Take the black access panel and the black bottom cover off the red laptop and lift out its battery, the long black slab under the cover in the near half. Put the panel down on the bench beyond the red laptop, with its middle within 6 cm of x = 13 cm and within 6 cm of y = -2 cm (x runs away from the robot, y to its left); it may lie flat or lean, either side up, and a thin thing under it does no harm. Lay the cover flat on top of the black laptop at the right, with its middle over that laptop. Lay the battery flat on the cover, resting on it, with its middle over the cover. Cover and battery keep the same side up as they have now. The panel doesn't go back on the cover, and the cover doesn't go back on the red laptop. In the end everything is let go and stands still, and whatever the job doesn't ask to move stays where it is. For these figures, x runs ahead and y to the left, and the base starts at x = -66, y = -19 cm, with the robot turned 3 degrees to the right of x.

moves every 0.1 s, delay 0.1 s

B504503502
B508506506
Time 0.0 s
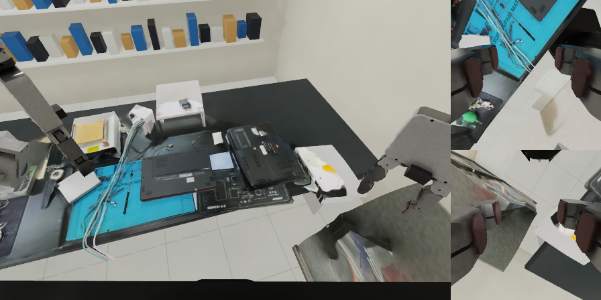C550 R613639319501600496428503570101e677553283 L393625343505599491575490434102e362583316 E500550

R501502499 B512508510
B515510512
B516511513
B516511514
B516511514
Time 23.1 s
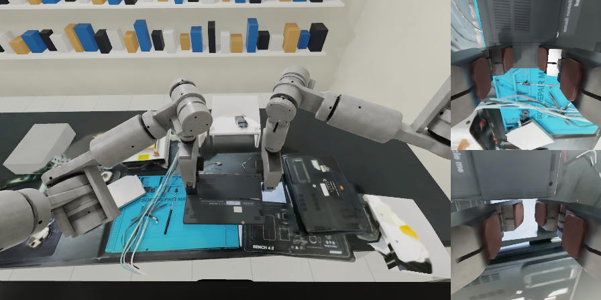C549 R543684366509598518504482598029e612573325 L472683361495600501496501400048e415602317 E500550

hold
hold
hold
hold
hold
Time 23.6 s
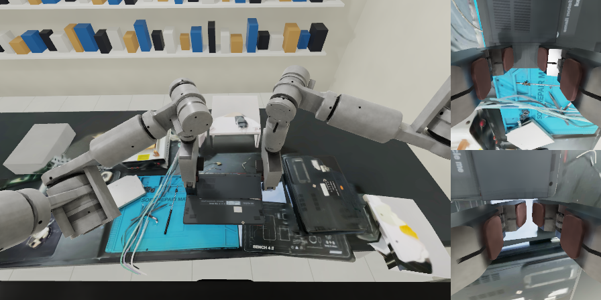C549 R543684366509598518504482598024e612573325 L472683361495600501496501400048e415602317 E500550

hold
hold
hold
hold
hold
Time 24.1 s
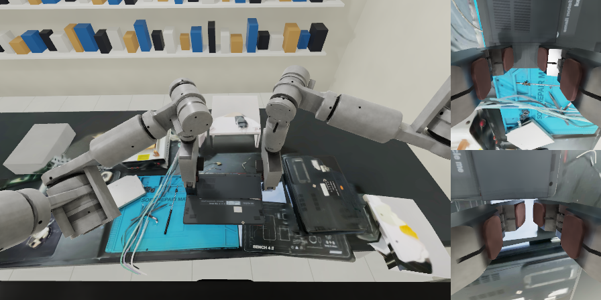C549 R543684366509598518504482598023e612573325 L472683361495600501496501400048e415602317 E500550

hold
hold
hold
hold
hold
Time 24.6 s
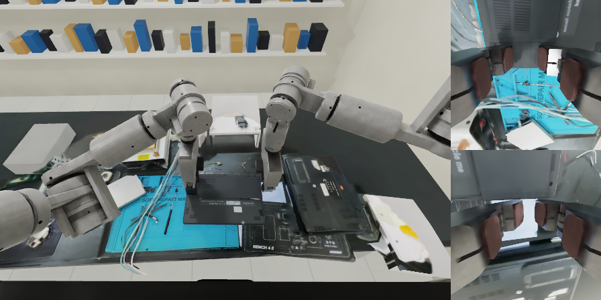C549 R543684366509598518504482598027e612573325 L472683361495600501496501400048e415602317 E500550

hold
hold
hold
hold
hold
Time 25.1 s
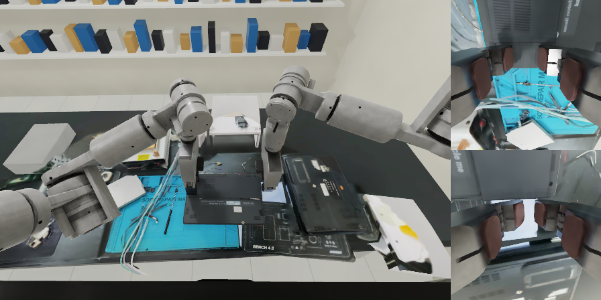C549 R543684366509598518504482598028e612573325 L472683361495600501496501400048e415602317 E500550

hold
hold
hold
hold
hold
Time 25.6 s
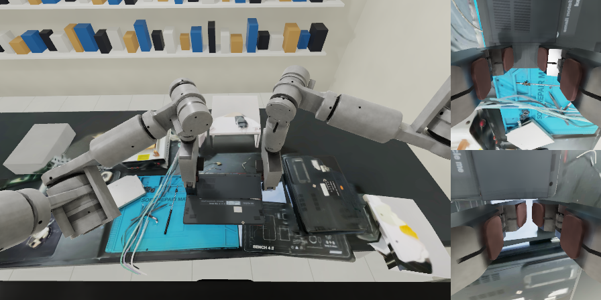C549 R543684366509598518504482598022e612573325 L472683361495600501496501400048e415602317 E500550

hold
hold
hold
hold
hold
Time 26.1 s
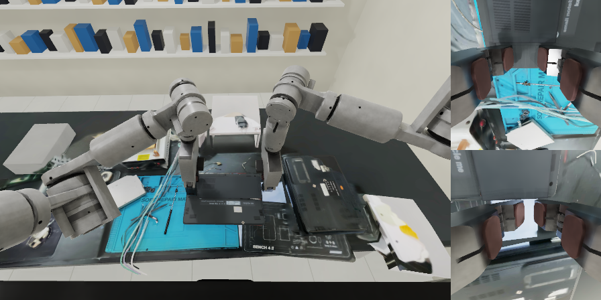C549 R543684366509598518504482598024e612573325 L472683361495600501496501400048e415602317 E500550

hold
hold
hold
hold
hold
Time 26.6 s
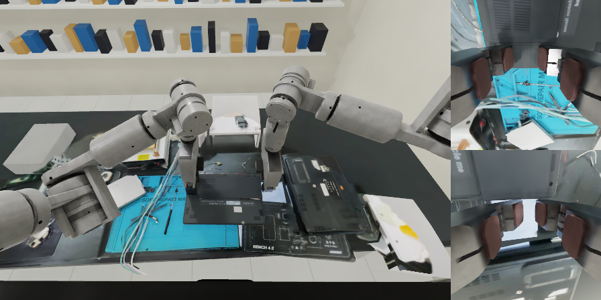C549 R543684366509598518504482598029e612573325 L472683361495600501496501400048e415602317 E500550

hold
hold
hold
hold
hold
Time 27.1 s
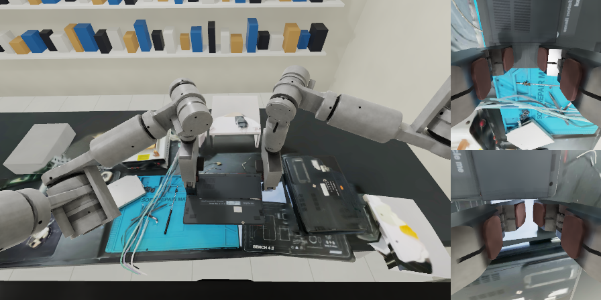C549 R543684366509598518504482598026e612573325 L472683361495600501496501400048e415602317 E500550

hold
hold
hold
hold
hold
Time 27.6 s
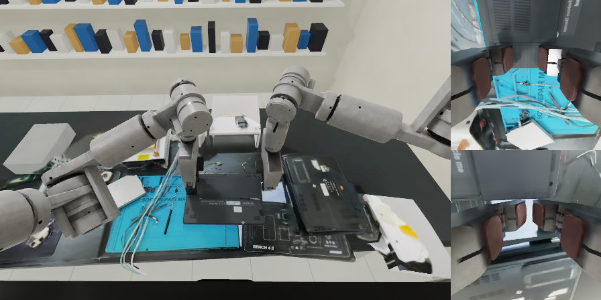C549 R543684366509598518504482598022e612573325 L472683361495600501496501400048e415602317 E500550

hold
hold
hold
hold
hold
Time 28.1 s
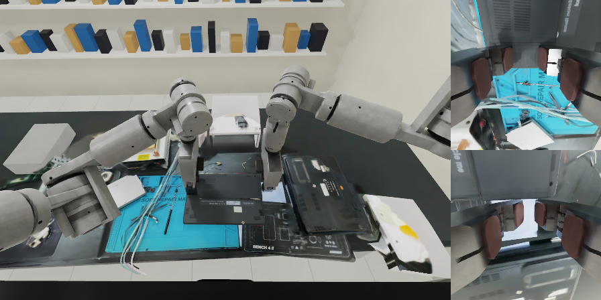C549 R543684366509598518504482598026e612573325 L472683361495600501496501400048e415602317 E500550

hold
hold
hold
hold
hold
